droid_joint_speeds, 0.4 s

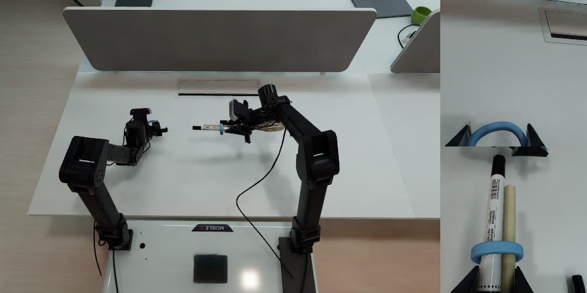R joints 15 111 85 -41 -55 -64, 379 -57 138, -1 84 -53, 100 0 -2, 25. L joints -8 103 38 38 -4 -10, 452 255 53, 88 -5 -48, 2 -99 13, 41. Camera -154 -35 966, 48 1 -88, 1 -100 0

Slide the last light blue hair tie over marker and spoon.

[0.00, 0.00, 0.00, 0.00, 0.00, 0.00, 1.00, -0.25, -0.39, -0.14, -0.13, 0.08, -0.72, 1.00]
